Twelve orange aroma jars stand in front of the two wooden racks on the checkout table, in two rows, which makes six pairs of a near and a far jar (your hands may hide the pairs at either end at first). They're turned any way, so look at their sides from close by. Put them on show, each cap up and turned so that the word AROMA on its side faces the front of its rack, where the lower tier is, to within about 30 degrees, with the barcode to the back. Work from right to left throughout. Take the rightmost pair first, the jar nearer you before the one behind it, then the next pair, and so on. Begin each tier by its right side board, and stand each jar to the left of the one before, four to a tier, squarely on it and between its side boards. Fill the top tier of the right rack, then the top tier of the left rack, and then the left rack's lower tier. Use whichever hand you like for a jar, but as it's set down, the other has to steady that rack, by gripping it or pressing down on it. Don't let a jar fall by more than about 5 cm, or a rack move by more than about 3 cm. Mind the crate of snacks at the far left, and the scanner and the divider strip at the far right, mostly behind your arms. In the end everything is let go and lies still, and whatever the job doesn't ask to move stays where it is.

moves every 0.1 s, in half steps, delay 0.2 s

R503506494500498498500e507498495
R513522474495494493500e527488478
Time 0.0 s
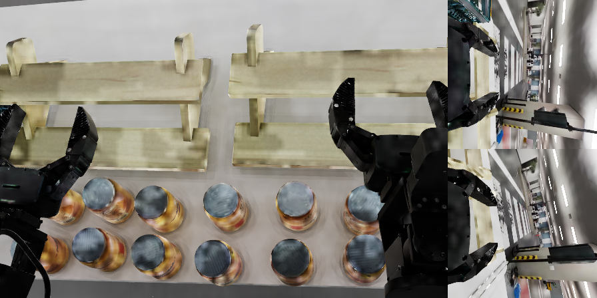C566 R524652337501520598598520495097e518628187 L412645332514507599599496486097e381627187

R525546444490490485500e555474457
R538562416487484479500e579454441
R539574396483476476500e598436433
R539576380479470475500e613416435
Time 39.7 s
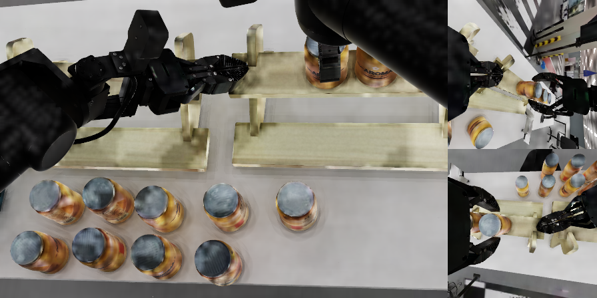C566 R506669352501600501498499600073e537582277 L473677355576555535542501409000e379613265

R500446500500500500512 L491524489
R500424498502488500510 L489524489
R499418490502474498500 L489524489
R494442467503466496500 L491524489
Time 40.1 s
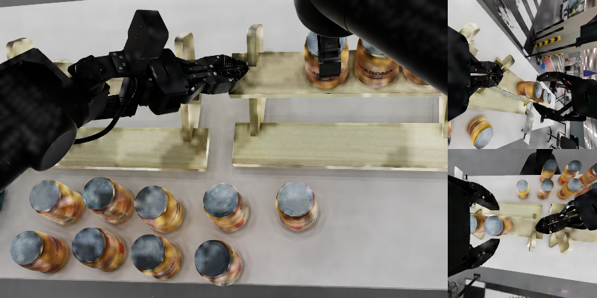C566 R505660351501600500494500600084e540579277 L473677355576555535542501409000e379613265

R485470446503464496500 L491524489
R488494453499476496500 L491524489
R488512457501476496500 L491524489
R487524449503468496500 L489524489
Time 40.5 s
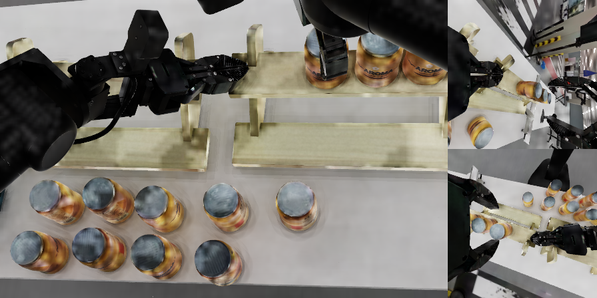C566 R503653344503600502475499597085e547575274 L473677355576555535542501409000e379613265

R491522459500478498500 L491524489
R493526459499478496500 L491524489
R488530451501470496500 L489524489
R484540436501462496500 L491524489
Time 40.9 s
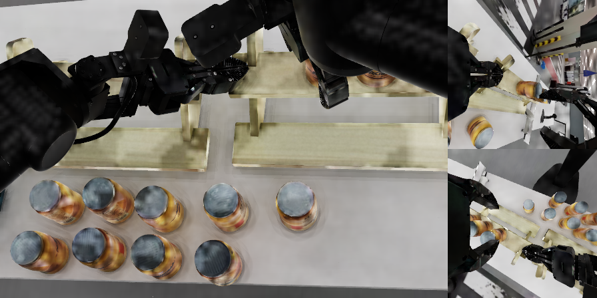C566 R501656336505600504458499591085e552576271 L473677355576555535542501409000e379613265

R486540437501462496500 L491524489
R486538439501462496500 L489524489
R486538439501462496500 L491524489
R486540437503462496500e517520478 L491524489
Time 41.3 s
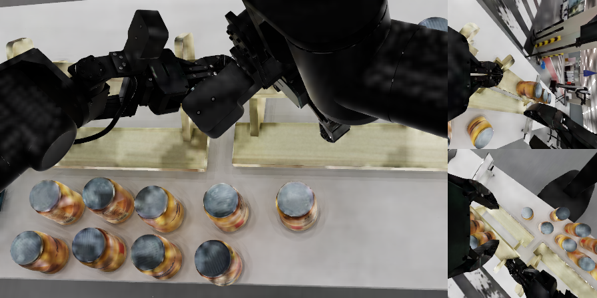C566 R497663324507599508434499575085e556577267 L473677355576555535542501409000e379613265

R486540437503462496500e515522476 L489524489
R482546436502464498500 L491524489
R484548440502464498500 L491524489
R493532459500478498500 L489524489
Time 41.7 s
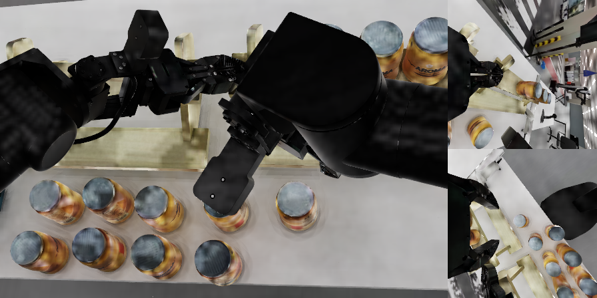C566 R494670314507599513418499557085e559580263 L473677355576555535542501409000e379613265

R496536468500480498500 L491524489
R493544475504476499500 L491524489
R496548466502478498500 L489524489
R499542480500484498500 L491524489497500504500
